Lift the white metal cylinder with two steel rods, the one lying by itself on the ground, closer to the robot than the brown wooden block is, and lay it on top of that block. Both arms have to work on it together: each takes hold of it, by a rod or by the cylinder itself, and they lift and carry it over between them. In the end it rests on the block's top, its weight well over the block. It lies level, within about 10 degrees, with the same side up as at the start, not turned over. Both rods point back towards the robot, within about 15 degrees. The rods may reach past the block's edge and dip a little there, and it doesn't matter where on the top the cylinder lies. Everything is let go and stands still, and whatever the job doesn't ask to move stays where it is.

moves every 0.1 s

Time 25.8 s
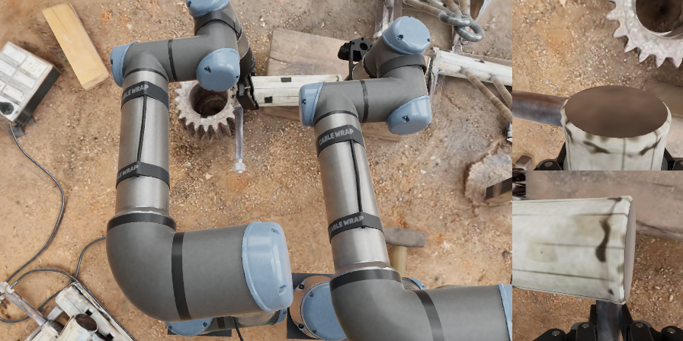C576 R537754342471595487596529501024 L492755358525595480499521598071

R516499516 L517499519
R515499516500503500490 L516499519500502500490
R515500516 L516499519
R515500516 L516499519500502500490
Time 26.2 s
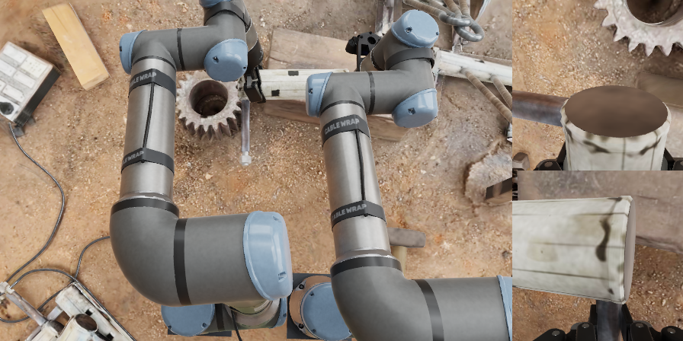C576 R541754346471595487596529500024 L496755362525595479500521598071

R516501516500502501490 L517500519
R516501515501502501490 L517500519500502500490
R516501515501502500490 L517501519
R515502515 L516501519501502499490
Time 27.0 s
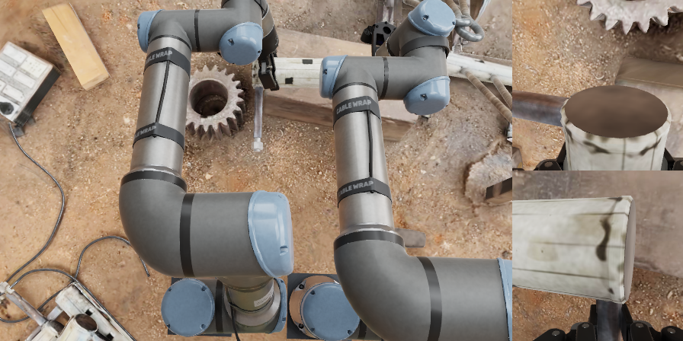C576 R549755353471595489596529497024 L505756370525595479503521598071

R515504516 L516503519
R515504515 L516503518500502500490
R515505515500502500490 L516504518
R515506515 L516505518501502500490
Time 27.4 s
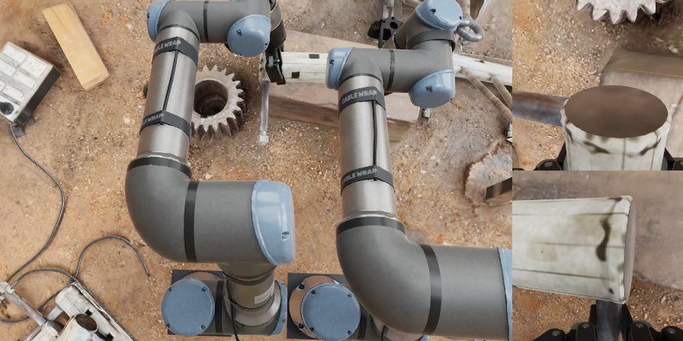C576 R552756356471595489596529495024 L508757374524595478505521598071

R515507515501502500490 L516506518
R515507515 L515506518501502500490
R514508515501502501490 L515508518
R514509515 L515509518500502500490
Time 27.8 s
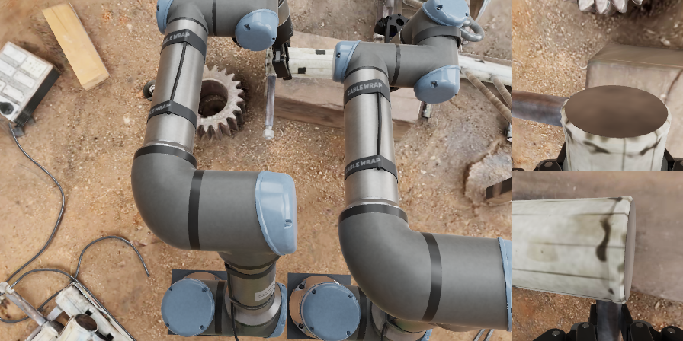C576 R557759360471595489596529494024 L513759378524595478506521598071

R514510514501502500490 L515510518
R513510514501502500490 L514510517500502500490
R512512513 L513512516
R512514513500502500490 L512513515
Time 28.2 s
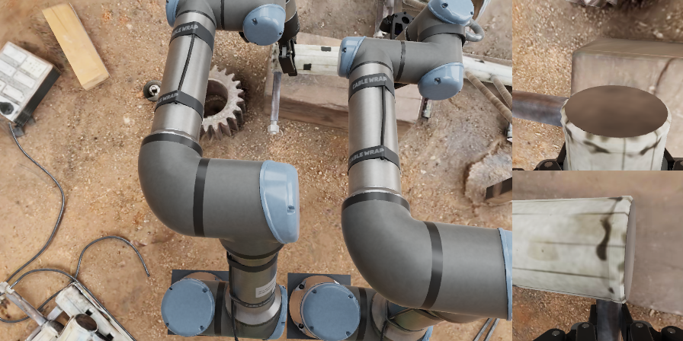C576 R560761362470595490595529493024 L516762382523595477508522597071

R511515512 L512514515501502500490
R510515511 L511514514
R508512509 L509511512
R507512508501502500490 L507511510
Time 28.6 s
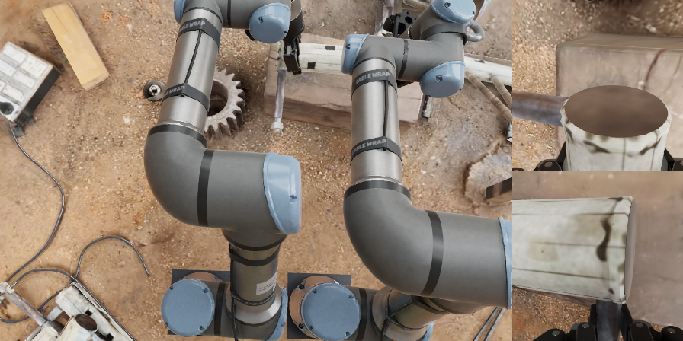C576 R562765365470595490595529492024 L519765385523595477509521597071

R505512507 L505511508
R504512506 L504511507
R504512505 L504511506
R503512504 L503511505
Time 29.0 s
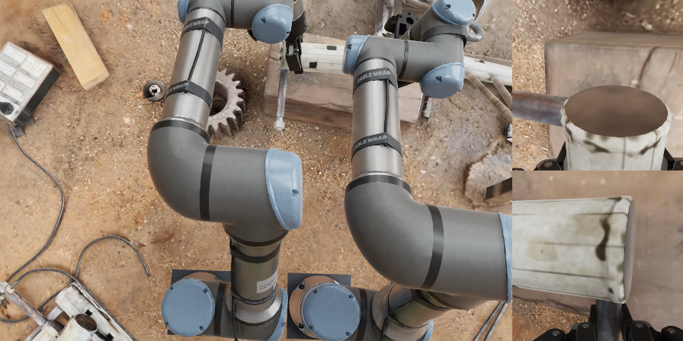C576 R564768366470595491595529491024 L520769386523595477509521597071

R503511504 L503510505
R502510503 L502509505
R502509503 L502508504
R501507502 L502506503
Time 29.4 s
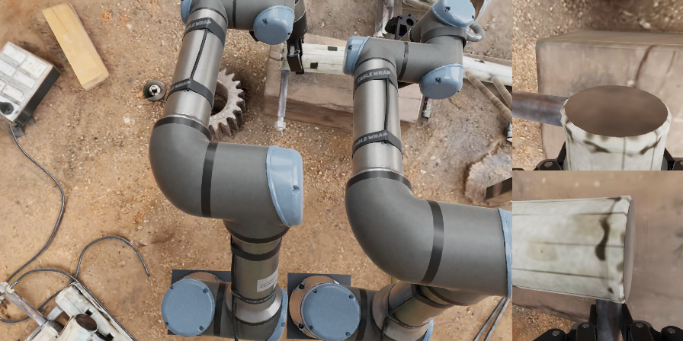C576 R564770367470595491595529490024 L521771387523595477509521597071

R501506502 L501506503
R501506501 L501505502
R500506501 L500505502
R500506501 L500505502
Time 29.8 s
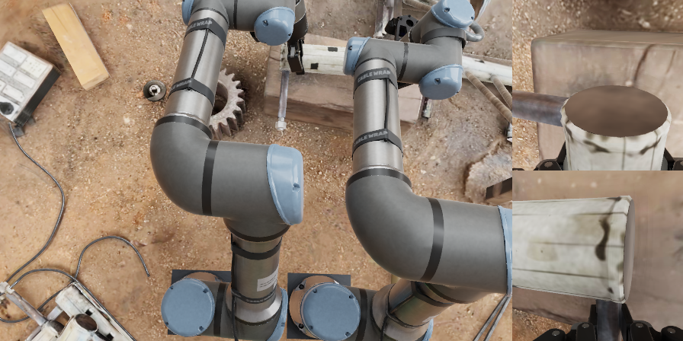C576 R565771367470595491595529490024 L522772387523595477509521597071

R500506501 L500505502
R500506501 L500505502
R500505500 L500504502
R500505500 L500504502
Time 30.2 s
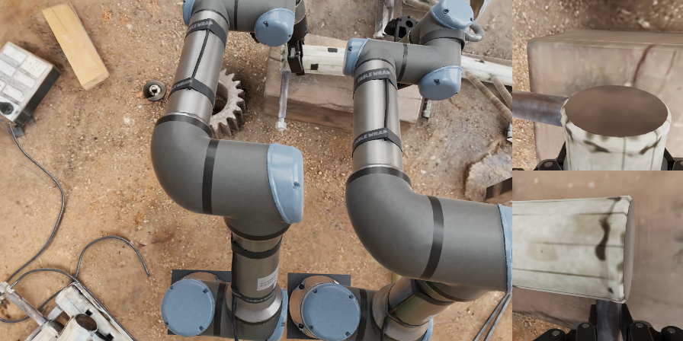C576 R565773368470595491595529490024 L522774387523595477509521597071

R500505500 L500504502
R500505500 L500504502
R499505500 L500504502
R499505500 L500504502
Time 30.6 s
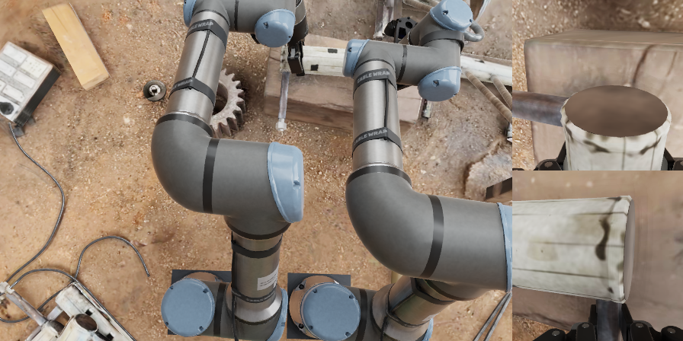C576 R565774368470595491595529490024 L522775388522595477509521597071

R499505500 L499503502
R499504500 L500503502
R500504501 L500503502500501499490
R500504501 L500503502
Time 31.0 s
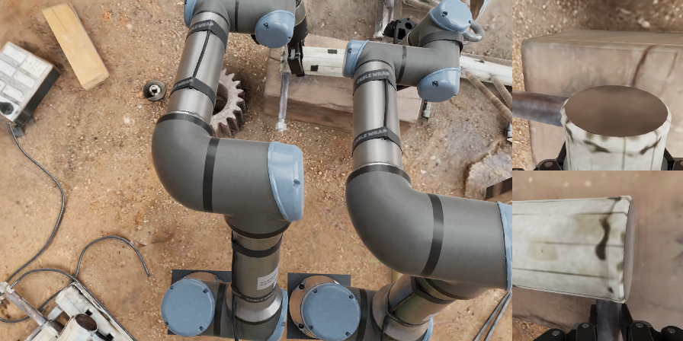C576 R565775368470595491595529490024 L522776388523595477509521597071

R499503500 L500502502
R499502501
hold
hold
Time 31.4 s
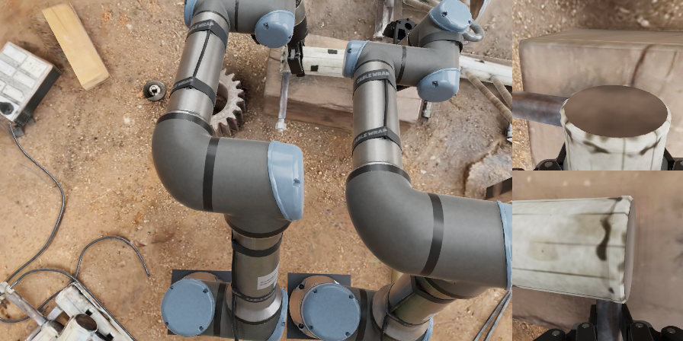C576 R565775368470595491595529490023 L522776388523595477510521597071

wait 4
R500501501 L499500501
R500500501
R500500501500500500521 L499500501500500500517
R500500501500500500520 L499500501500500500517
R500500501500500500521 L499500501500500500517
